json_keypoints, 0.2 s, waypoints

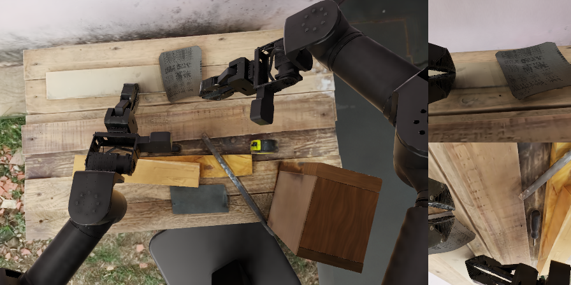R 482 -277 34, 26 68 -68, 52 49 70, 9. L 597 -125 27, 71 -45 -54, -45 28 -84, 0. Camera 305 -210 758, 7 -4 -100, -50 -87 0
{"right": {"points": [450.2, -358.5, 116.0, 474.1, -283.9, 24.0, 489.4, -269.4, 44.4]}, "left": {"points": [511.5, -70.7, 91.0, 592.7, -122.0, 18.4, 601.8, -127.7, 35.3]}}

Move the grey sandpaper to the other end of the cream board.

{"right": {"points": [449.6, -356.9, 117.1, 466.8, -287.8, 16.9, 494.1, -261.6, 53.6]}, "left": {"points": [509.0, -70.1, 86.9, 589.0, -120.9, 12.6, 598.3, -126.8, 29.3]}}
